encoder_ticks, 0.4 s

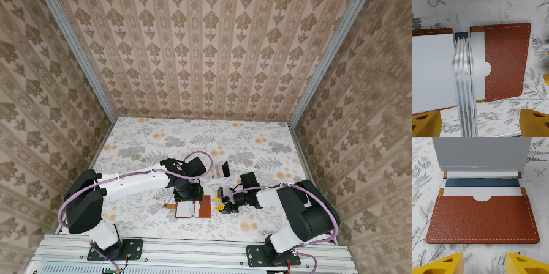R joints 16 90 22 6 -56 -57, 184 -91 25, -5 88 -48, 100 5 0, 30. L joints -58 96 70 -53 7 -56, 180 18 86, 0 -22 -98, 2 -97 22, 56. Camera -116 -40 837, 65 1 -76, 3 -100 1
2235,3071,2302,2122,1407,1398,30,1393,3140,2844,1443,2128,1409,56

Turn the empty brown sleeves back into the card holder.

2235,3071,2302,2122,1407,1398,30,1394,3153,2815,1468,2122,1406,56
